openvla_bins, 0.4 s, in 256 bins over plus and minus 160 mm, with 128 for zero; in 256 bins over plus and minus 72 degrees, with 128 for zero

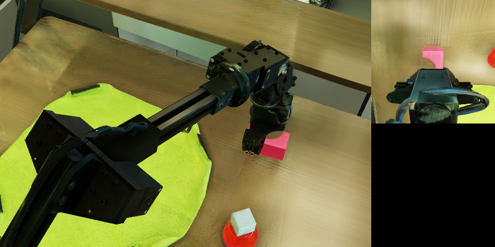R 99 20 721, 0 59 81, -33 76 -56, 29. Camera 640, 0 -58 -81

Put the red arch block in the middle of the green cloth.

128 128 128 128 128 128 0
